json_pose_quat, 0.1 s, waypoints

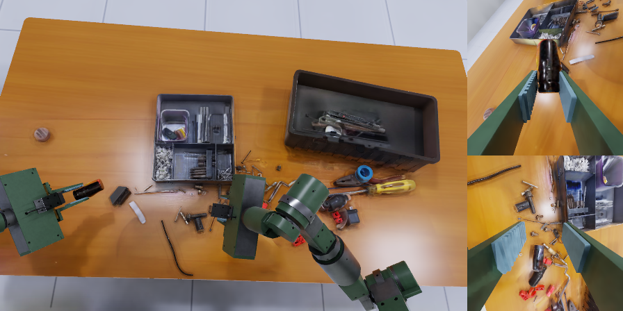R 439 -129 120, 35 22 -91, 93 -20 31, 46. L 497 194 111, 46 -60 -66, -89 -33 -32, 26. Camera 242 -58 918, 37 -12 -92, -9 -99 9
{"right": {"position": [0.439, -0.129, 0.120], "rotation": [0.029, 0.747, 0.630, 0.208], "gripper": 0.046}, "left": {"position": [0.497, 0.194, 0.111], "rotation": [0.097, 0.710, -0.570, 0.401], "gripper": 0.026}}

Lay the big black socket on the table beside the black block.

{"right": {"position": [0.436, -0.214, 0.100], "rotation": [-0.038, 0.819, 0.569, 0.062], "gripper": 0.044}, "left": {"position": [0.540, 0.341, 0.071], "rotation": [0.148, 0.844, -0.400, 0.324], "gripper": 0.000}}
